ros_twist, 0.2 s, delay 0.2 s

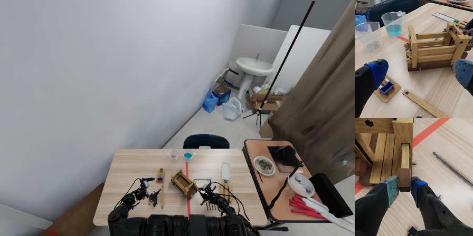R 290 -84 81, 59 61 -54, 73 -69 1, 13. L 283 218 187, 60 -78 -20, -79 -61 -1, 79. Camera -109 75 1221, 70 2 -71, 3 -100 1

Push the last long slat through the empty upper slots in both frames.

right_twist: {linear: {x: 0.015, y: 0.020, z: 0.004}, angular: {x: 0.00, y: 0.00, z: 0.00}}
right_gripper: {position: 0.000}
left_twist: {linear: {x: 0.000, y: 0.000, z: 0.000}, angular: {x: 0.00, y: 0.00, z: 0.00}}
left_gripper: {position: 0.080}
